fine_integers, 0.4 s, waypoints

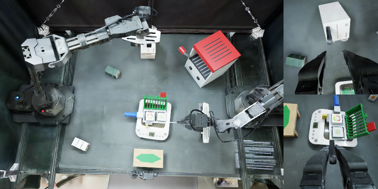R -101 -137 142, 11 77 -63, 99 -5 12, 9. L 231 33 192, 27 -10 -96, -12 -99 7, 31. Camera -250 27 990, 30 1 -95, 2 -100 0
-10144,-13653,14163,-17260,-17451,-9388,929,23117,3297,19209,30212,-1677,4235,3133

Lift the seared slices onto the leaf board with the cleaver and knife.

-10142,-13655,14160,-17265,-17458,-9380,0,24758,2771,20284,30992,-284,6295,2834
